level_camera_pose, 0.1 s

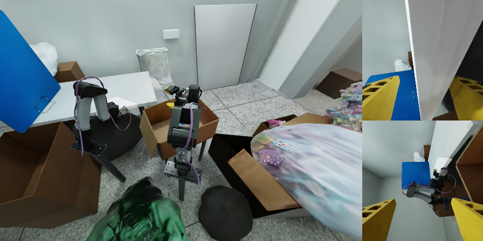R -80 464 616, -88 9 46, 8 100 -4, 93. L -548 691 763, -46 21 86, 7 98 -20, 81. Camera 715, 0 74 68, 100 -1 0
R480616404412509546508600496093 L363673441454521586507598480081

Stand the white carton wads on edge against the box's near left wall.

L365673442458522588509598480080
